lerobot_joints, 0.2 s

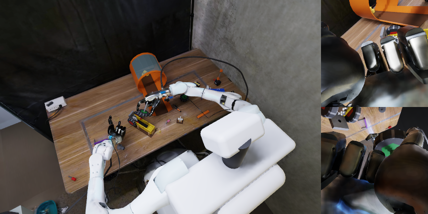R joints -17 -37 -54 -81 6 32 26, 476 97 216, -52 78 -36, -79 -59 -14, 70, tips 28 -118 247, 29 -205 248, 32 -137 143, 51 -142 133, 63 -143 118. L joints 80 74 -4 -111 -153 23 26, 532 274 197, 82 -55 19, -8 -43 -90, 89, tips -53 117 236, -56 221 235, -17 148 143, 1 156 132, 19 160 122. Camera -127 333 1249, 48 -28 -83, -50 -86 0
{"right_j1.pos": -16.9, "right_j2.pos": -37.0, "right_j3.pos": -53.6, "right_j4.pos": -80.8, "right_j5.pos": 5.8, "right_j6.pos": 31.8, "right_j7.pos": 26.1, "right_grip.pos": 75, "right_thumb_x.pos": 27.9, "right_thumb_y.pos": -118.4, "right_thumb_z.pos": 247.2, "right_index_x.pos": 29.1, "right_index_y.pos": -204.6, "right_index_z.pos": 247.5, "right_middle_x.pos": 31.6, "right_middle_y.pos": -137.1, "right_middle_z.pos": 143.3, "right_ring_x.pos": 50.8, "right_ring_y.pos": -142.0, "right_ring_z.pos": 132.8, "right_little_x.pos": 62.5, "right_little_y.pos": -143.5, "right_little_z.pos": 118.2, "left_j1.pos": 79.7, "left_j2.pos": 73.6, "left_j3.pos": -4.3, "left_j4.pos": -110.8, "left_j5.pos": -152.6, "left_j6.pos": 22.8, "left_j7.pos": 25.9, "left_grip.pos": 95, "left_thumb_x.pos": -53.2, "left_thumb_y.pos": 117.3, "left_thumb_z.pos": 236.1, "left_index_x.pos": -56.3, "left_index_y.pos": 221.4, "left_index_z.pos": 235.0, "left_middle_x.pos": -17.1, "left_middle_y.pos": 148.2, "left_middle_z.pos": 143.2, "left_ring_x.pos": 0.6, "left_ring_y.pos": 156.0, "left_ring_z.pos": 132.3, "left_little_x.pos": 18.9, "left_little_y.pos": 160.4, "left_little_z.pos": 121.9}

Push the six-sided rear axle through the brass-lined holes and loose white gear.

{"right_j1.pos": -16.9, "right_j2.pos": -37.0, "right_j3.pos": -53.6, "right_j4.pos": -80.8, "right_j5.pos": 5.8, "right_j6.pos": 31.8, "right_j7.pos": 26.2, "right_grip.pos": 29, "right_thumb_x.pos": 27.6, "right_thumb_y.pos": -117.6, "right_thumb_z.pos": 247.2, "right_index_x.pos": 29.3, "right_index_y.pos": -203.9, "right_index_z.pos": 247.6, "right_middle_x.pos": 31.6, "right_middle_y.pos": -137.1, "right_middle_z.pos": 143.3, "right_ring_x.pos": 50.8, "right_ring_y.pos": -142.0, "right_ring_z.pos": 132.8, "right_little_x.pos": 62.5, "right_little_y.pos": -143.5, "right_little_z.pos": 118.2, "left_j1.pos": 77.6, "left_j2.pos": 64.0, "left_j3.pos": 1.1, "left_j4.pos": -104.1, "left_j5.pos": -138.0, "left_j6.pos": 34.0, "left_j7.pos": 7.4, "left_grip.pos": 98, "left_thumb_x.pos": -53.2, "left_thumb_y.pos": 117.2, "left_thumb_z.pos": 236.1, "left_index_x.pos": -56.3, "left_index_y.pos": 221.4, "left_index_z.pos": 235.0, "left_middle_x.pos": -17.1, "left_middle_y.pos": 148.2, "left_middle_z.pos": 143.2, "left_ring_x.pos": 0.6, "left_ring_y.pos": 156.0, "left_ring_z.pos": 132.3, "left_little_x.pos": 18.9, "left_little_y.pos": 160.4, "left_little_z.pos": 121.8}
